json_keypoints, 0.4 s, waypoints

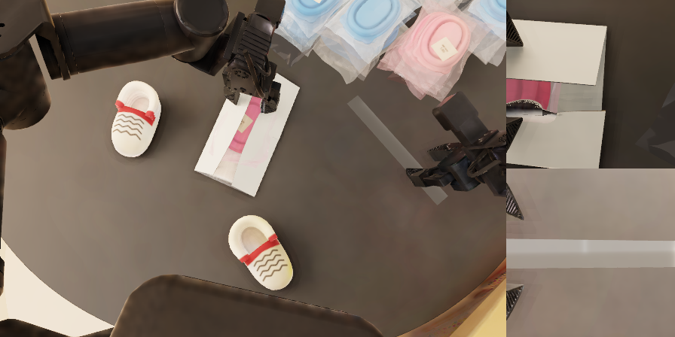R 422 -270 46, 14 20 -97, 82 -57 0, 55. L 449 105 32, 0 0 -100, -1 -100 0, 61. Camera 164 12 824, 18 6 -98, 30 -95 0
{"right": {"points": [404.8, -293.7, 162.5, 390.7, -248.5, 46.0, 452.6, -290.9, 46.3]}, "left": {"points": [449.4, 104.5, 151.9, 449.2, 63.9, 31.9, 449.7, 145.2, 31.9]}}

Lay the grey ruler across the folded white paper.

{"right": {"points": [405.4, -292.0, 133.0, 395.3, -249.1, 16.7, 449.8, -286.5, 16.9]}, "left": {"points": [449.5, 104.5, 152.1, 449.5, 63.5, 32.2, 449.9, 145.4, 32.1]}}
